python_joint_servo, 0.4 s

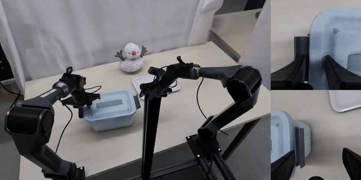R joints 29 77 -44 17 36 25, 251 -121 152, 31 37 -88, -6 -91 -40, 76. L joints -25 86 -55 4 50 -21, 285 186 141, 24 -5 -97, -8 -100 3, 31. Camera -323 118 838, 66 -20 -72, -29 -96 0
right.servo_j([0.498, 1.338, -0.772, 0.304, 0.635, 0.436])
right.gripper.move(0.076)
left.servo_j([-0.430, 1.497, -0.957, 0.070, 0.870, -0.369])
left.gripper.move(0.031)

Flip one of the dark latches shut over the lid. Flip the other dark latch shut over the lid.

right.servo_j([0.553, 1.372, -0.782, 0.322, 0.579, 0.474])
left.servo_j([-0.344, 1.456, -0.984, -0.077, 0.906, -0.206])
left.gripper.move(0.043)
